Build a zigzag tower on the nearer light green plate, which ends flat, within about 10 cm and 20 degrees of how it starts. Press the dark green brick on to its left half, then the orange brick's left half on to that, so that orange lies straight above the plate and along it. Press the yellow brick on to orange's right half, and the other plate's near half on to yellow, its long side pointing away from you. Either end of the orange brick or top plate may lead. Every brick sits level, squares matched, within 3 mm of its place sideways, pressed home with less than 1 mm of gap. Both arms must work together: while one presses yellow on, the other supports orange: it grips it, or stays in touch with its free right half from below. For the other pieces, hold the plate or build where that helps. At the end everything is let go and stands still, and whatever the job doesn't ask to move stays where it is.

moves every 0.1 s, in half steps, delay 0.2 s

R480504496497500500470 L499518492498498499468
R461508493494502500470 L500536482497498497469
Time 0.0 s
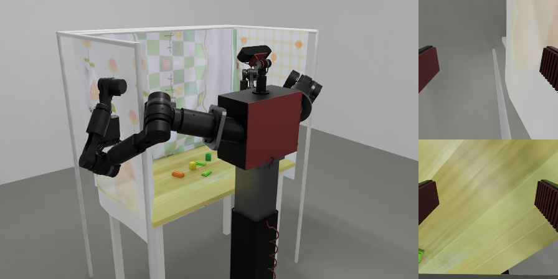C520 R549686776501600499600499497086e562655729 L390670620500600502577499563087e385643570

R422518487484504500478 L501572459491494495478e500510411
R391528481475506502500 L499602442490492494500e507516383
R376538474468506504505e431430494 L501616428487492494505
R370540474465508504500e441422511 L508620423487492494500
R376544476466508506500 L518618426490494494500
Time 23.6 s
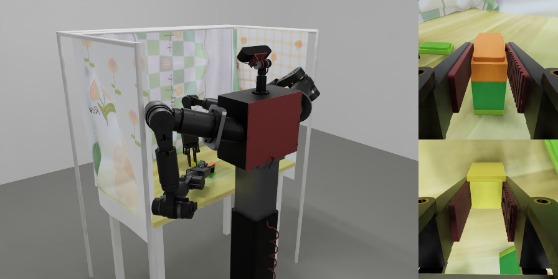C520 R474718734508599485587500549030e544631727 L500708711533520592594500466028e456677547

R500500500500500500492 L500502500500500500492
R500500500500500500492 L500500500500500500492
R500480500500506500490
R501462498500510500490
R516436490500530500490
R531416482500550500490
R551422470500554503490
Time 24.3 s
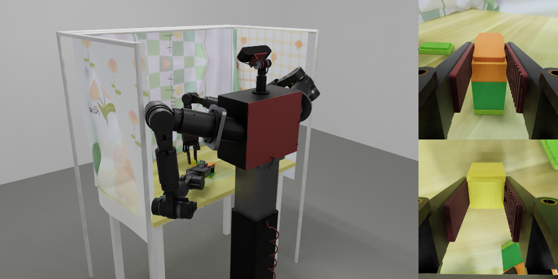C520 R475710733507599485593499537030e546635726 L499708710533520592594500466028e456677547

R566436459500558503490
R578458454500556503490
R581476451502556501490
R570494457500546500490e541564443
R559510461499534502500e538554449
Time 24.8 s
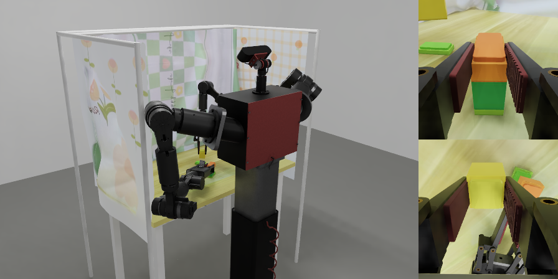C520 R492695722496599484598501482025e556651722 L499708710533520592594500466028e456677547

R538516474499520502493
R519518487500504500492
R508512496500502500492
R503504500
Re504500508
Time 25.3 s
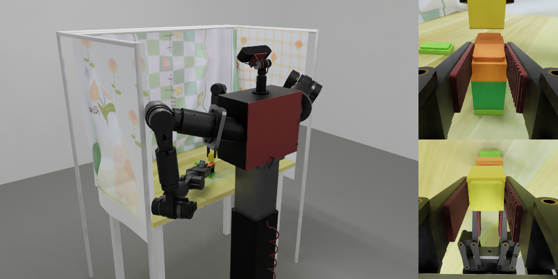C520 R501698717494598484594500466030e563661714 L499708710533520592594500466028e456677547

hold
hold
hold
hold
R501506498
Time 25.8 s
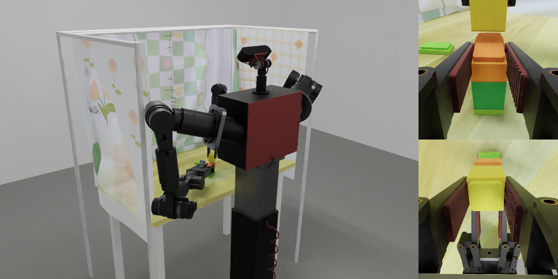C520 R501698717493598484594501465030e564661715 L499708710533520592594500466028e456677547

R501512498
R501508498
hold
hold
hold
R500508500
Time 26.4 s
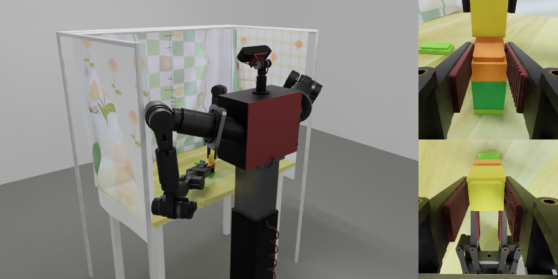C520 R501699717493598484594501465030e565662714 L499708710533520592594500466028e456677547

R501516498
R501512498
R501504498
hold
hold
hold
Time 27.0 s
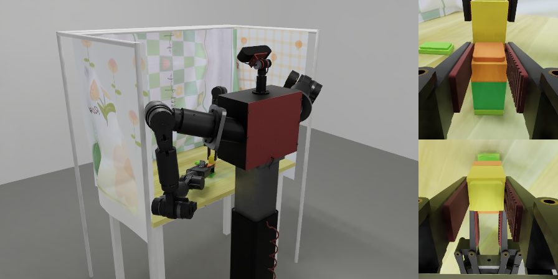C520 R501701717493598484594501465030e566663714 L499708710533520592594500466029e456677547

R500504500
R500508500
R500506500
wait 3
R500500500500500500540
R500500500500500500540
R499482502500500500540
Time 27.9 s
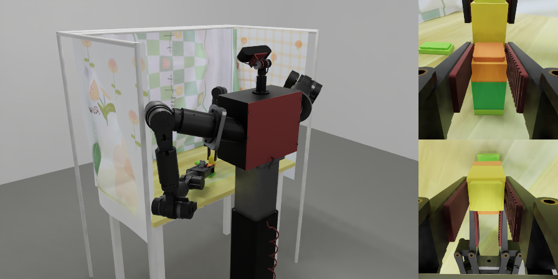C520 R502702717493598484594501465038e566662715 L499708710533520592594500466029e456677547

R496462505500500500524
R478458544499502502512e474466546
R460462581496504502505e470454564
R452504601495506503500
R449544604493508502500
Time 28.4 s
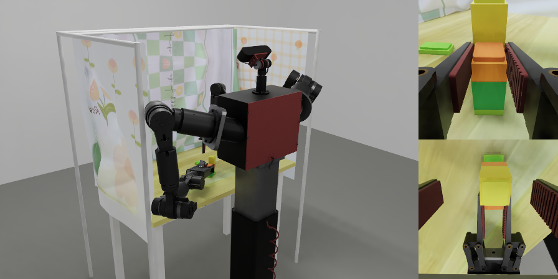C520 R499696722493598483594500465080e563659719 L499708710533520592594500466029e456677547

R456568599493508502500
R461576590493508502500
R470570569494506500500
R479562550
R485542530e492492501
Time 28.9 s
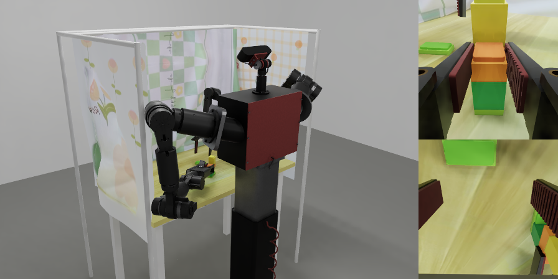C520 R486712748489597478592501460080e560651730 L499708710533520592594500466029e456677547

R495528512498502499500e494498495
R497512503
hold
hold
hold
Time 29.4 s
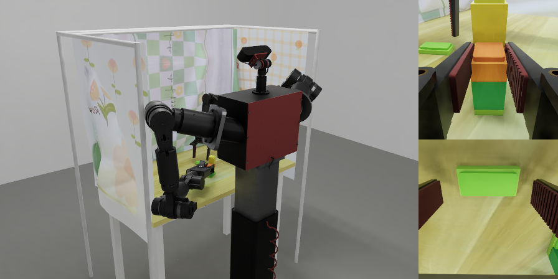C520 R484719752490597477591500459080e559650731 L499708710533520592594500466029e456677547

R500504497
R502510494
R502520494500502500500
R502526494
R501520496
R501512498
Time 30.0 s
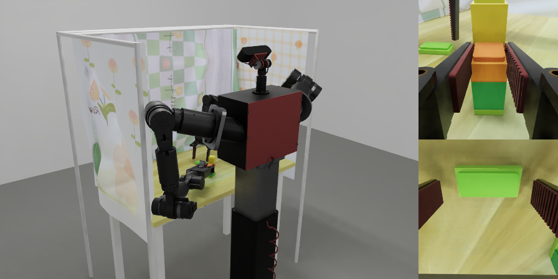C520 R484721751489597477591500458080e560650731 L499708710533520592594500466029e456677547

R500506500
hold
hold
hold
R500500500500500500474
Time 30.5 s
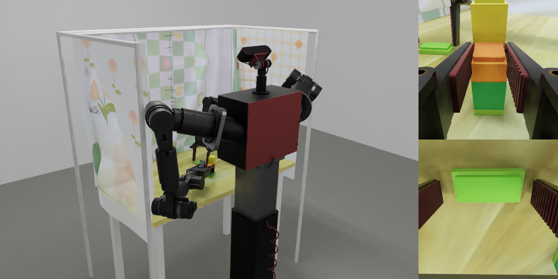C520 R484723751489597477591500458080e560651730 L499708710533520592594500466029e456677547

R500500500500500500474
R500500500500500500481
R500500500500500500494
R500500500500500500493
R500500500500500500493
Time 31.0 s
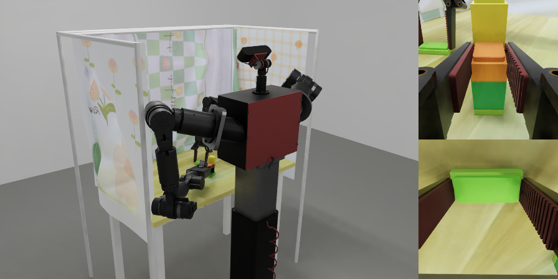C520 R484723751489597477591500458062e560651730 L499708710533520592594500466029e456677547

R501480498
R503460497
R510422472502496501490
R519394450500494503490
R524388431500492503504
R528392417500492500500
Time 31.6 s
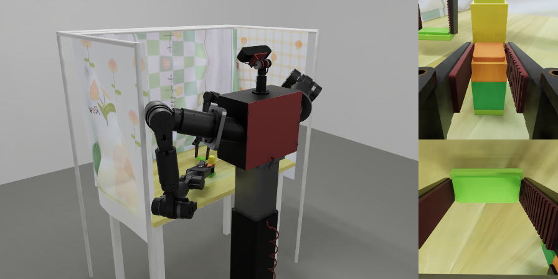C520 R487709746489597477591501460062e559651728 L499708710533520592594500466029e456677547

R535406406500492500490e481506455
R534418401502492501490e481508448
R530468412502494501504
R524512431
R514528462499498502490
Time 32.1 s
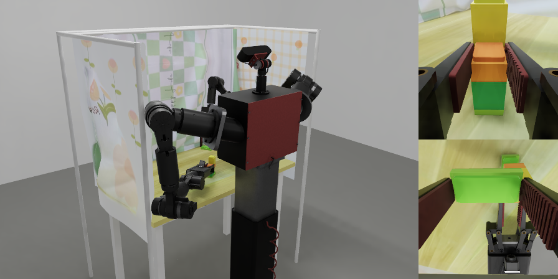C520 R495688722490597476594501466062e557653720 L499708710533520592594500466029e456677547

R506528487
R503516497500500500504
R501504498e507500511
R500500500500500500490e505498512
hold
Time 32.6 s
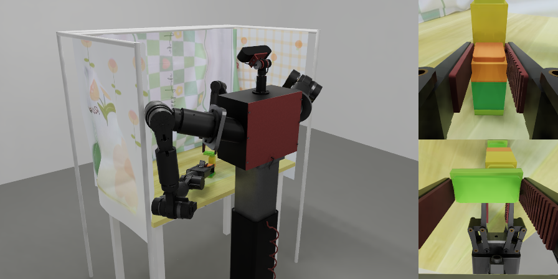C520 R498693717491597476594500466062e560658716 L499708710533520592594500466029e456677547

R500500500500500500504
hold
R500498500500500500490
R499506504
R499512507
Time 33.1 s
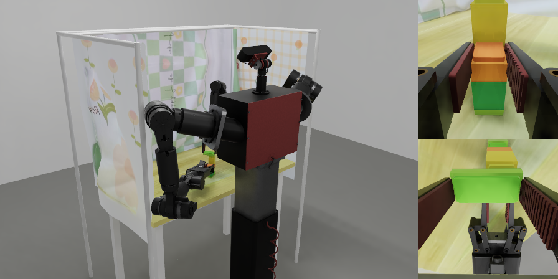C520 R498693717491597476594501466062e561658717 L499708710533520592594500466029e456677547

R502508504500500500504
hold
R500500500500500500490
hold
hold
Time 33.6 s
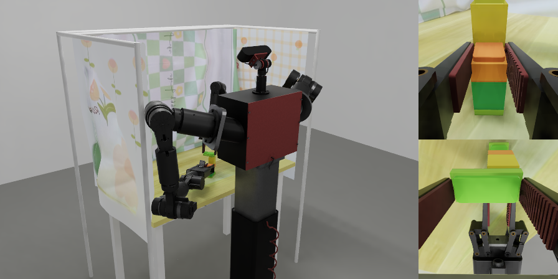C520 R498694718491597476594501466062e561658717 L499708710533520592594500466029e456677547

R500506497500500500504
R500512494
R498508496500500500490
hold
hold
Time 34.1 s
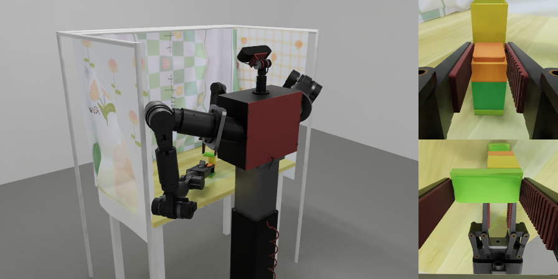C520 R497696718490597476594501466062e562659717 L499708710533520592594500466029e456677547

hold
R501506498
R500510500
R500508500
hold
hold
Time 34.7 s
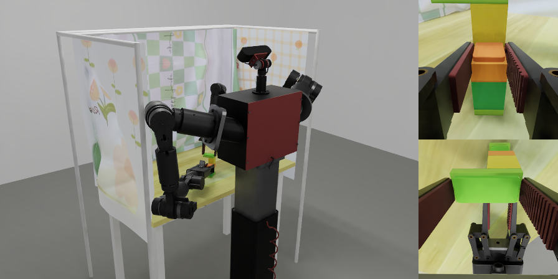C520 R497696718490597476594501466062e563659716 L499708710533520592594500466029e456677547

hold
R500500500500500500520
R500498500500500500520
R500498500500500500517
R500498500500500500506
hold
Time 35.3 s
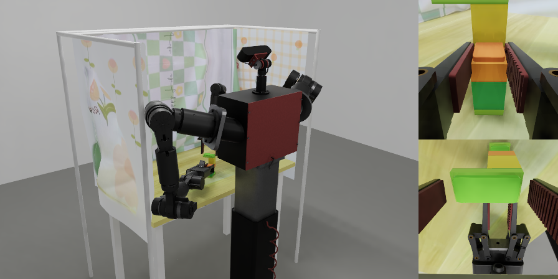C520 R497697718490597476594501466080e563660716 L499708710533520592594500466029e456677547

hold
R500488500 L500500500500500500528
R499478502 L498500499500500500528
R497464519 L496498489500500500521
R497452534 L494494482500500500505
